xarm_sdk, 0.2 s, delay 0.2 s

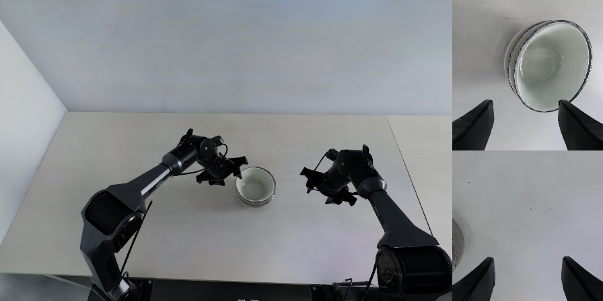R 273 -263 166, 7 9 -99, -54 -83 -12, 55. L 322 8 173, 8 -41 -91, 19 -89 42, 54. Camera -88 4 936, 56 2 -83, 2 -100 -1
right.set_servo_cartesian([272.8, -262.8, 166.3, -173.3, -0.3, -33.1])
right.set_gripper_position(465)
left.set_servo_cartesian([322.3, 7.5, 173.1, 155.4, 0.4, 11.8])
left.set_gripper_position(461)

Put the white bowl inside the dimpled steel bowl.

right.set_servo_cartesian([272.9, -262.7, 166.5, -173.4, -0.4, -33.2])
right.set_gripper_position(467)
left.set_servo_cartesian([322.2, 8.5, 176.2, 155.2, 0.0, 11.9])
left.set_gripper_position(468)
